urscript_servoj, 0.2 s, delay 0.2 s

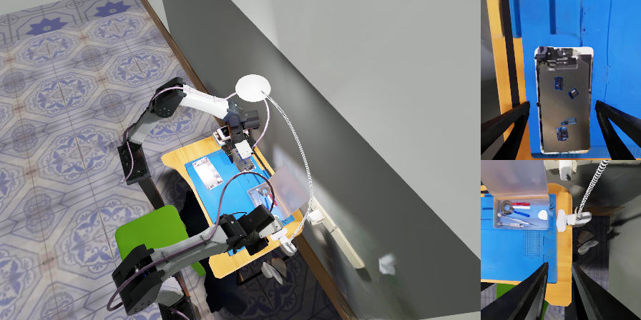R joints 9 80 56 -41 -1 6, 319 -255 140, 41 8 -91, 7 -100 -6, 31. L joints -16 132 98 -50 18 69, 428 132 22, 1 -33 -94, -100 -6 1, 88. Camera 144 -506 1074, 22 50 -84, 91 -41 0
servoj([0.1622, 1.3917, 0.9735, -0.7149, -0.0144, 0.1098]) # right
rq_move(166) # right
servoj([-0.2808, 2.3092, 1.7191, -0.8677, 0.3175, 1.2062]) # left
rq_move(4) # left

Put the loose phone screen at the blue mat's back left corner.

rq_move(162) # right
servoj([-0.2839, 2.2176, 1.7449, -0.9461, 0.3217, 1.2023]) # left
rq_move(1) # left
